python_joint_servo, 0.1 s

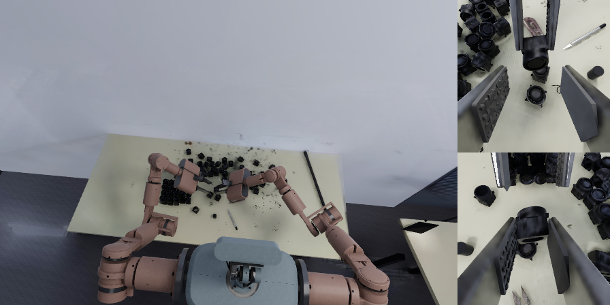R joints -46 97 52 -60 57 70 -54, 458 119 100, 4 71 -70, 100 -5 0, 25. L joints -119 -95 95 -93 -46 110 64, 462 177 111, -4 -70 -71, -100 5 0, 45. Camera -89 40 1396, 51 3 -86, 9 -100 1
right.servo_j([-0.808, 1.701, 0.900, -1.042, 0.989, 1.219, -0.937])
right.gripper.move(0.025)
left.servo_j([-2.075, -1.663, 1.665, -1.621, -0.804, 1.920, 1.115])
left.gripper.move(0.045)

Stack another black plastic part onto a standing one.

right.servo_j([-0.808, 1.698, 0.902, -1.041, 0.991, 1.220, -0.938])
right.gripper.move(0.019)
left.servo_j([-2.054, -1.684, 1.688, -1.605, -0.775, 1.883, 1.124])
left.gripper.move(0.044)
